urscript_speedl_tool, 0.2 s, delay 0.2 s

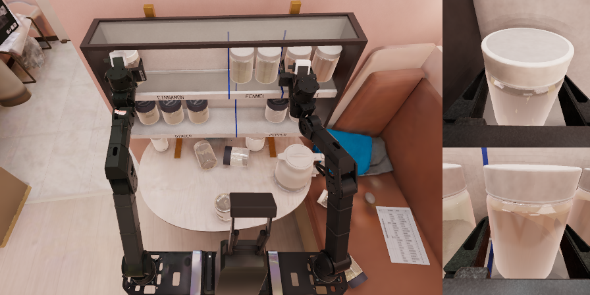R 240 582 740, 9 -13 99, 100 -2 -9, 79. L -333 565 747, -16 1 99, 99 1 16, 79. Camera 1320, -2 82 57, 100 3 0

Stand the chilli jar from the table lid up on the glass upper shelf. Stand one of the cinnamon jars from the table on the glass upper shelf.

speedl(in_tool([0.000, 0.000, 0.000, 0.00, 0.00, 0.00]), a=5) # right
rq_move(160) # right
speedl(in_tool([0.002, 0.000, 0.000, 0.00, 0.00, 0.00]), a=5) # left
rq_move(157) # left
